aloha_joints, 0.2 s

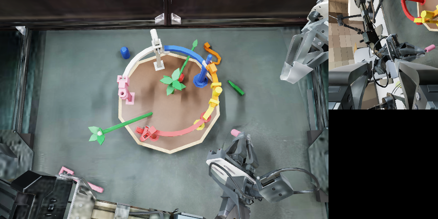R joints -66 -4 13 61 107 -24, 147 -198 320, -68 59 -43, 38 -21 -90, 34. L joints -12 56 -43 72 75 -68, 63 -172 136, 85 -39 -34, 52 72 47, 5. Camera 2 5 718, 22 1 -98, -1 -100 -1
[-0.207, 0.975, -0.758, 1.260, 1.301, -1.179, 0.08, -1.152, -0.075, 0.234, 1.063, 1.869, -0.426, 0.53]

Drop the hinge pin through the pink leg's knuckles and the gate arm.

[-0.231, 0.962, -0.714, 1.367, 1.319, -1.073, 0.00, -1.152, -0.075, 0.234, 1.063, 1.869, -0.426, 0.55]
